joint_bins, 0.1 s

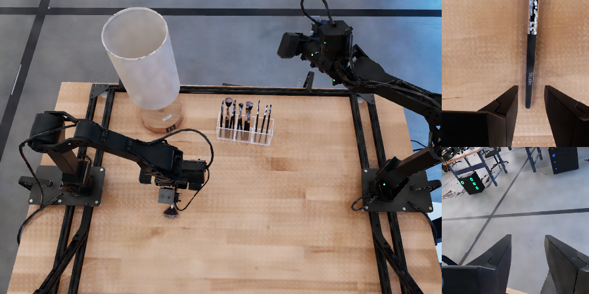R joints -45 85 68 -4 15 30, 359 -158 301, 83 46 -32, 33 -86 -38, 25. L joints -2 97 57 -48 -10 94, 20 173 38, 18 -2 -98, 12 99 0, 21. Camera -326 35 1025, 42 0 -91, 2 -100 1

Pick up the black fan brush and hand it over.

128 128 128 128 128 128 81 128 130 126 132 128 128 69
